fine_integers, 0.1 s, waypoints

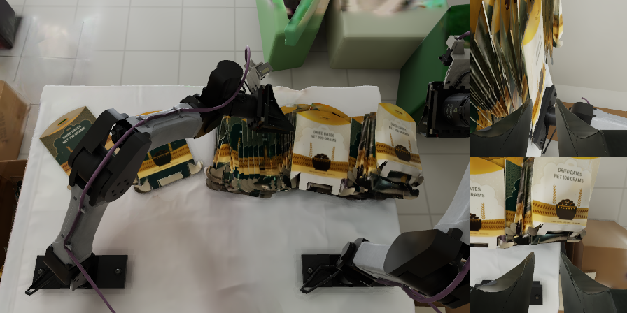R 268 -434 247, 47 1 -88, 0 -100 -1, 27. L 326 -171 120, -2 -96 -27, -17 -26 95, 24. Camera -32 -33 898, 34 -2 -94, 0 -100 2
26781,-43374,24723,-30424,-8,-7568,2670,32600,-17145,11994,18355,-1677,1022,2386

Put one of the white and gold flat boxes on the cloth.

26737,-43349,24716,-30421,-5,-7543,2640,32285,-16949,10209,18437,-1598,710,2362
